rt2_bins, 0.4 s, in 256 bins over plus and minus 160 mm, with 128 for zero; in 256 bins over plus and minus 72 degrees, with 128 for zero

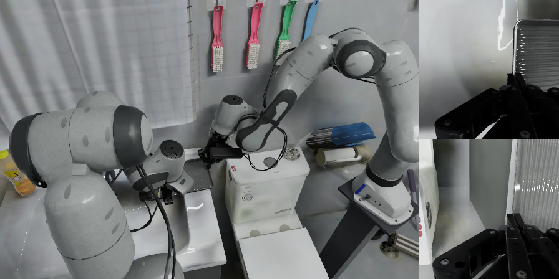R 423 24 24, 8 25 -97, 29 92 26, 3. L 377 243 24, 25 6 -97, 93 -30 23, 3. Camera -257 423 966, 61 -36 -71, -51 -86 0

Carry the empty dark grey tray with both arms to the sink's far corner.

0 128 128 127 128 128 128 254 128 128 126 128 128 128 255
